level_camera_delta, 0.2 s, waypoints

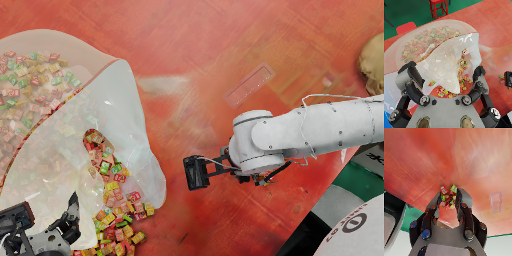R 93 1145 150, -11 99 -4, -21 1 98, 33. L -267 912 40, -33 56 76, 92 0 40, 120. Camera 1203, 0 98 20, 100 0 0

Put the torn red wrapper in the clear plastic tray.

R500506502502499498499
